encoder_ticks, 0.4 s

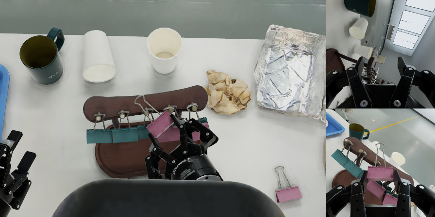R joints 11 -5 31 103 13 -37 30, 353 -8 224, 79 40 -46, 58 -74 35, 50. L joints 27 21 -74 -96 -127 13 18, 320 249 213, 92 -31 -22, 28 16 95, 67. Camera 48 -13 1149, 35 1 -94, 2 -100 0
2178,1987,2396,3218,2201,1630,2384,50,2351,2282,1205,958,606,2197,2247,67

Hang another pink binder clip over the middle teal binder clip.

2168,2025,2399,3186,2177,1637,2381,9,2351,2282,1205,958,606,2197,2247,68
